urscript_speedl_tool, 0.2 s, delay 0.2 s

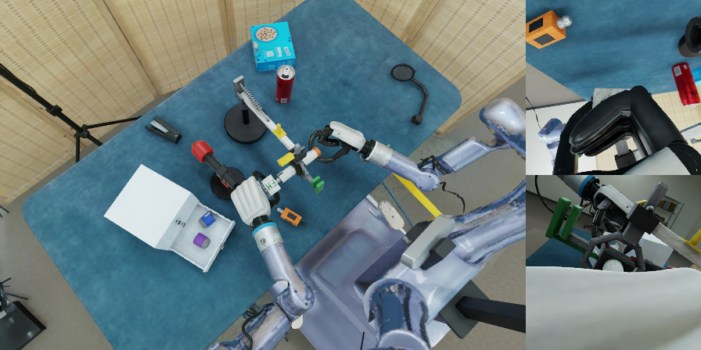R 141 757 295, -81 5 -59, -56 -37 74, 25, tips -22 95 112, -42 114 138, -31 76 72, -48 78 65, -63 79 55. L 20 767 206, 59 58 56, -60 -14 79, 45, tips 12 90 121, 31 125 141, 29 79 84, 44 75 72, 59 76 62. Camera 920, 0 96 30, 100 0 0

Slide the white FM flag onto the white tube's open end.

speedl(in_tool([0.000, 0.000, 0.000, 0.00, 0.00, 0.00]), a=5) # right
rq_move(255) # right
set_thumb([0.000, 0.000, 0.000]) # right
set_index([0.000, 0.000, 0.000]) # right
set_middle([0.000, 0.000, 0.000]) # right
set_ring([0.000, 0.000, 0.000]) # right
set_little([0.000, 0.000, 0.000]) # right
speedl(in_tool([-0.023, 0.002, 0.029, 0.00, 0.00, 0.00]), a=5) # left
rq_move(255) # left
set_thumb([0.000, 0.000, 0.000]) # left
set_index([0.000, 0.000, 0.000]) # left
set_middle([0.000, 0.000, 0.000]) # left
set_ring([0.000, 0.000, 0.000]) # left
set_little([0.000, 0.000, 0.000]) # left
